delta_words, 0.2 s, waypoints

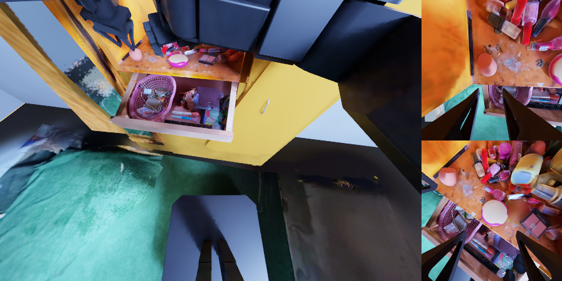R -108 178 431, -24 79 56, 90 -4 43, 89. L -281 180 469, -11 93 36, 97 18 -17, 41. Base. Camera 247, 0 87 50, 100 0 0

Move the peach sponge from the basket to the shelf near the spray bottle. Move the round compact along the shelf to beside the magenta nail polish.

R up 3 near 12 ccw 1 open 1 L right 6 up 1 near 8 tipaway 1 cw 2 tipright 1 open 1 B500500500
